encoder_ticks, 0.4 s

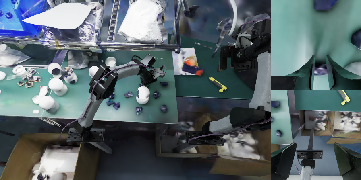R joints -12 84 110 -88 -6 -11, 265 -391 325, 47 0 -88, 0 -100 0, 87. L joints -43 134 104 -37 17 32, 356 -26 18, 8 -46 -88, -98 -20 1, 26. Camera -172 37 886, 48 2 -87, 3 -100 -1
1908,3006,3299,1044,1983,1924,87,1563,3571,3228,1629,2240,2416,26

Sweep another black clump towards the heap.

1908,3006,3299,1044,1983,1924,87,1588,3519,3140,1660,2249,2440,26
